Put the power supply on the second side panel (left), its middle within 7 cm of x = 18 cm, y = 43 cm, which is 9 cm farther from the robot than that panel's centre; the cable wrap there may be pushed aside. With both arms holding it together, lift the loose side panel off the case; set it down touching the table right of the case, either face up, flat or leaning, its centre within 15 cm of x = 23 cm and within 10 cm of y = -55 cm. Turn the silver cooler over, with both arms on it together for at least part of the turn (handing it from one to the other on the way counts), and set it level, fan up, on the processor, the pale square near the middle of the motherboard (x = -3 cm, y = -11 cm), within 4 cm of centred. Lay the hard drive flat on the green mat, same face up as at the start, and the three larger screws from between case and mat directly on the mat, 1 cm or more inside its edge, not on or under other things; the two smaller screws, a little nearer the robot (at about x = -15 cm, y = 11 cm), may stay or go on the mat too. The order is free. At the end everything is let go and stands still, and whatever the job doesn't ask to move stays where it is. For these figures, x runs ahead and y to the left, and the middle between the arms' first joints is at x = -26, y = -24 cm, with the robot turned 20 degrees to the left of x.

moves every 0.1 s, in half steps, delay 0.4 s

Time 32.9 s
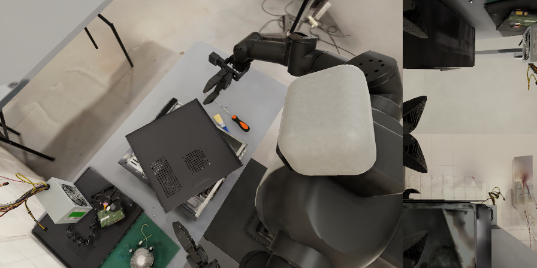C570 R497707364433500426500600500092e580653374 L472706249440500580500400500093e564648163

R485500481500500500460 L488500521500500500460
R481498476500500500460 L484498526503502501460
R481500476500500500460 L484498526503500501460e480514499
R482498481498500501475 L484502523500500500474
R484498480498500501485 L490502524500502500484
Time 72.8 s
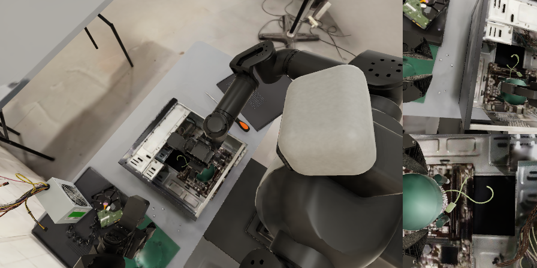C570 R497734297500600500554500584088e550646362 L454697246513595527590500456023e485604160

R503504501
hold
hold
hold
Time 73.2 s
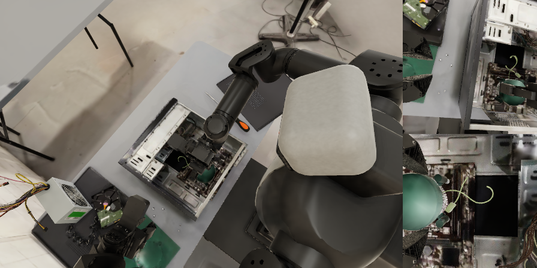C570 R498736296500600500554500584088e549645362 L454697246513595527590500456023e485604160

hold
hold
R500502500
R500506500
R500504500500500500514
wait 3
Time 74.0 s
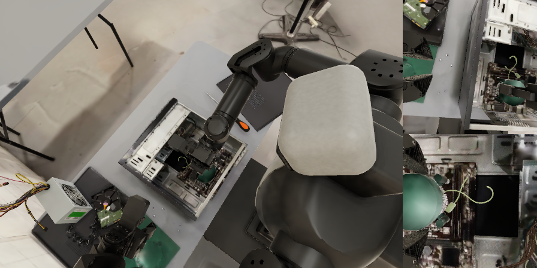C570 R498736296500600500553500585088e548644362 L454697246513595527590500456023e485604160

hold
hold
hold
R498490501
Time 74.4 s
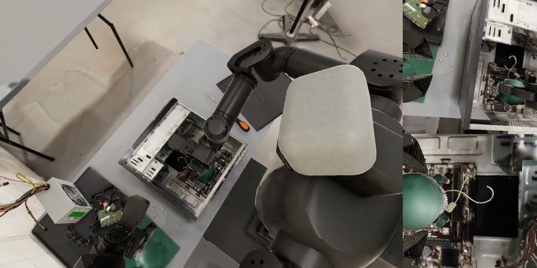C570 R498736296500600500553500585092e548644362 L454697246513595527590500456023e485604160

R497478502
R493442505e490458517
R491414508e487440524
R485392520502490506500
R487386526503484508500
R484380530504482509500
